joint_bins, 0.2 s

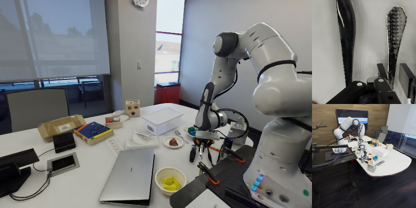R joints -26 49 -1 -133 -11 182 30, 400 -191 23, -1 1 -100, 74 67 0, 21. Camera -87 580 657, 74 -57 -35, -60 -80 3

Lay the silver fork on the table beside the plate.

128 128 128 129 128 128 128 61
